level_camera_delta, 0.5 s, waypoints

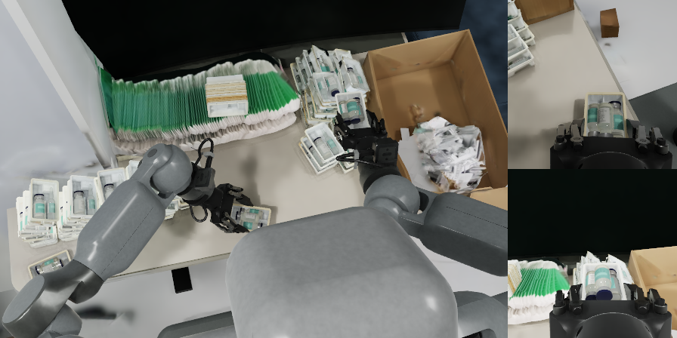R 213 1131 607, -11 50 86, 99 1 13, 60. L -10 1304 422, 60 80 -9, -15 0 -99, 60. Camera 1350, 0 92 39, 100 0 0

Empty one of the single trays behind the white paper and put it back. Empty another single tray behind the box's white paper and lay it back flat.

R570491545500502499498 L514526511500507501497
